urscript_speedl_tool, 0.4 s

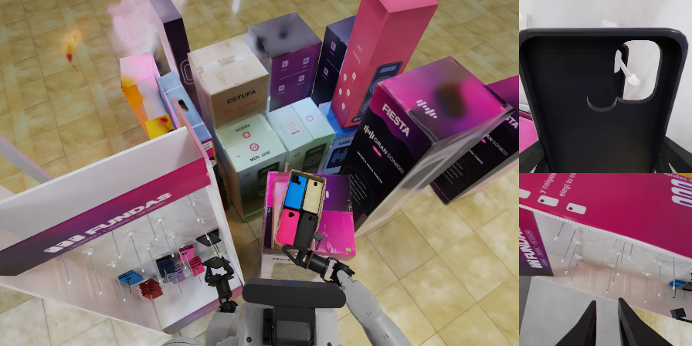R 91 1069 288, -91 -9 41, 2 96 26, 17. L -200 1388 314, -34 4 94, 90 -28 34, 73. Camera 1348, 0 87 49, 100 0 0

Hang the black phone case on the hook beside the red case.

speedl(in_tool([0.000, 0.000, 0.000, 0.00, 0.00, 0.00]), a=5) # right
rq_move(205) # right
speedl(in_tool([-0.033, 0.002, 0.048, 0.01, 0.00, 0.02]), a=5) # left
rq_move(62) # left
